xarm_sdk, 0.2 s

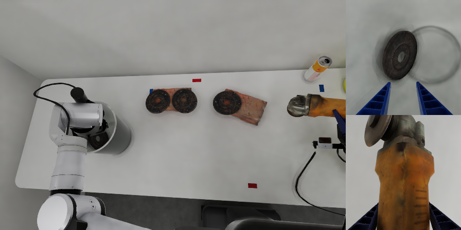R 399 -220 231, 71 60 37, -67 43 60, 64. L 321 649 171, 6 36 -93, 38 -87 -31, 38. Camera 152 197 924, 31 16 -94, 4 -99 -16
right.set_servo_cartesian([398.7, -220.4, 230.7, 58.2, 45.1, 106.2])
right.set_gripper_position(527)
left.set_servo_cartesian([321.1, 648.6, 170.7, -161.5, -10.9, 20.0])
left.set_gripper_position(313)

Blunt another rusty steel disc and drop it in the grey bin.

right.set_servo_cartesian([398.5, -220.3, 230.8, 58.4, 45.1, 106.3])
right.set_gripper_position(187)
left.set_servo_cartesian([327.0, 627.7, 216.1, -157.5, -11.0, 13.1])
